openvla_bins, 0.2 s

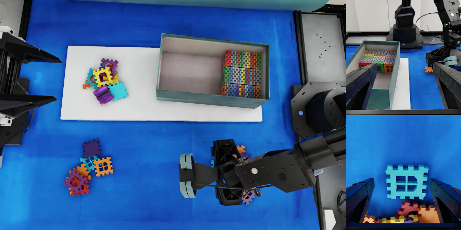R 126 152 626, -7 20 98, -7 -98 20, 62. L -198 -59 366, 100 2 3, -1 98 -22, 61. Camera 655, 6 -19 -98

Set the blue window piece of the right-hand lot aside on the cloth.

128 128 129 128 128 127 255 128 128 128 128 128 128 252
